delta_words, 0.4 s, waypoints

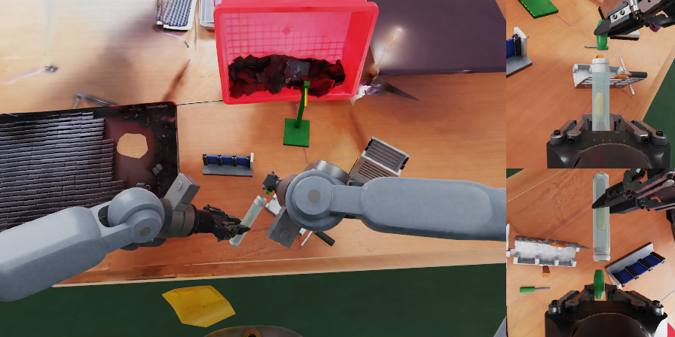R 54 755 315, -16 88 46, -86 -35 37, 15. L -14 816 234, 64 76 15, 60 -36 -72, 25. Camera 901, 1 90 43, 100 -1 0

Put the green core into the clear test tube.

R left 4 near 4 tipaway 1 ccw 1 close 15 L right 0 close 25
